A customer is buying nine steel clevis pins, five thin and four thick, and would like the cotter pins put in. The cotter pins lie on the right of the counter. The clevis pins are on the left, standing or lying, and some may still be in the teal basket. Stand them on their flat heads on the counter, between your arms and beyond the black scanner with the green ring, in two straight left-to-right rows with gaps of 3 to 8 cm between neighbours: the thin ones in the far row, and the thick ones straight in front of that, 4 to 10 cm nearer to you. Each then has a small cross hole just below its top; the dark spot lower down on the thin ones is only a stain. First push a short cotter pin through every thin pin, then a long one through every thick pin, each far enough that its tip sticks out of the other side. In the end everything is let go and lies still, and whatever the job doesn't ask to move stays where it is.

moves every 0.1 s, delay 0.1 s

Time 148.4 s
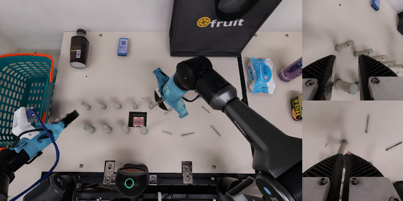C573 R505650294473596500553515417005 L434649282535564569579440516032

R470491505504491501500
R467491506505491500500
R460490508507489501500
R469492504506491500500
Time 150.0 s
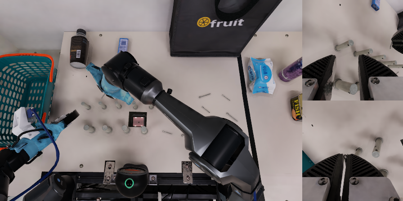C573 R458645302463592513575538445005 L434649282535564569579440516032

R462498505510493503500
R469499505509494503500
R479496505507496502500
R484498505506497502500
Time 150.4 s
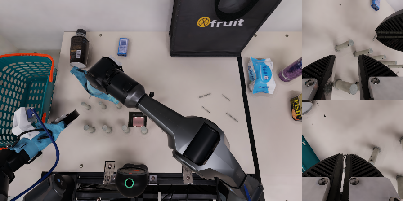C573 R447648302460590517578543454005 L434649282535564569579440516032

R487500504506498502500
R489502504506498502500
R489502503505498502500
R492502502504498502500
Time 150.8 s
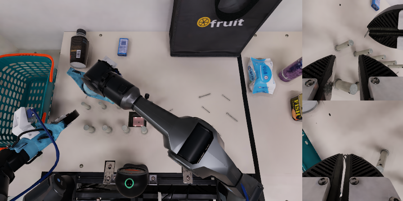C573 R444650303459589520578546456005 L434649282535564569579440516032

R495502501503499501500
R496502501
R497502501
R497503501
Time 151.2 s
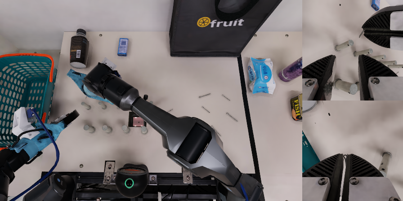C573 R443653304458588520577547457005 L434649282535564569579440516032

R497501501
R497498500
R497495500
R497494500
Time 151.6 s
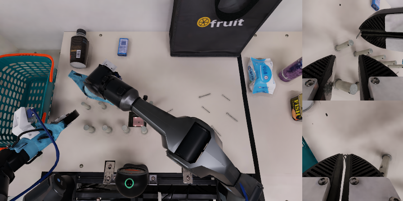C573 R443655304458589520577546457005 L434649282535564569579440516032

R498493500
R498494500
R498494500
R499494500
R499494501
